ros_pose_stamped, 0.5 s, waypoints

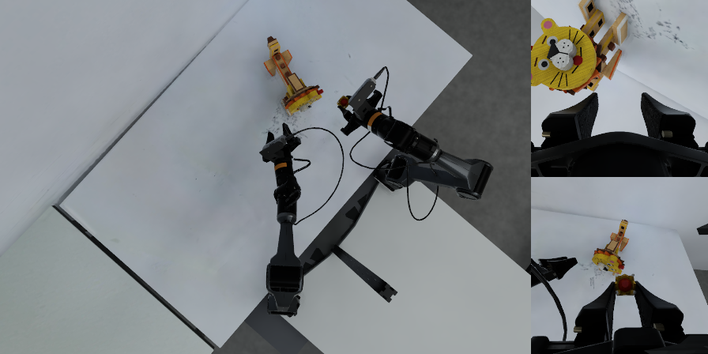R 282 -291 277, 67 -11 -73, 1 -99 16, 30. L 388 -121 138, 68 -60 -43, 31 76 -56, 56. Camera 284 52 1340, 3 -3 -100, -75 -66 0
right_pose: {position: {x: 0.2818, y: -0.2913, z: 0.2772}, orientation: {x: 0.930, y: 0.033, z: 0.358, w: 0.071}}
right_gripper: {position: 0.0300}
left_pose: {position: {x: 0.3876, y: -0.1208, z: 0.1380}, orientation: {x: 0.019, y: 0.844, z: -0.343, w: 0.411}}
left_gripper: {position: 0.0557}

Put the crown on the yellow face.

right_pose: {position: {x: 0.2817, y: -0.2915, z: 0.2764}, orientation: {x: 0.930, y: 0.034, z: 0.358, w: 0.072}}
right_gripper: {position: 0.0000}
left_pose: {position: {x: 0.3000, y: -0.2330, z: 0.1166}, orientation: {x: 0.051, y: 0.794, z: -0.373, w: 0.478}}
left_gripper: {position: 0.0565}
